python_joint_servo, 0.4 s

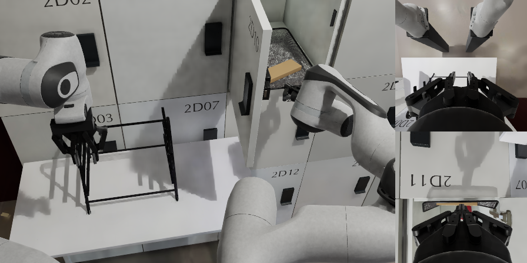R joints 67 -76 -93 -132 35 190 21, 585 -566 245, 95 15 -27, -15 99 1, 1. L joints -29 -33 4 -145 -2 103 110, 296 97 319, -16 1 -99, 0 100 1, 36. Camera -447 -60 1063, 72 -13 -68, -18 -98 0
right.servo_j([1.172, -1.326, -1.620, -2.310, 0.619, 3.320, 0.368])
right.gripper.move(0.001)
left.servo_j([-0.499, -0.582, 0.064, -2.533, -0.033, 1.803, 1.915])
left.gripper.move(0.036)

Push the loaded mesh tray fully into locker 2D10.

right.servo_j([1.160, -1.371, -1.641, -2.332, 0.596, 3.322, 0.326])
right.gripper.move(0.000)
